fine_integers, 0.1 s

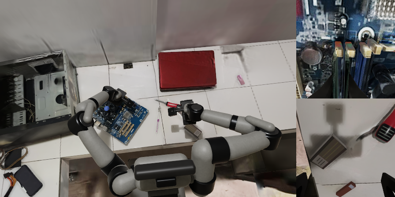R 305 -190 181, 1 -2 -100, 100 -1 1, 89. L 472 199 57, 0 0 -100, -80 60 0, 13. Camera -33 45 1291, 38 -2 -92, -9 -100 -1
30527,-19000,18068,22157,21948,-71,8893,47162,19881,5741,-14071,28081,31,1347

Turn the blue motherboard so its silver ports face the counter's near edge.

30527,-19000,18068,22157,21948,-71,8893,47362,21354,6236,-16581,26682,31,0
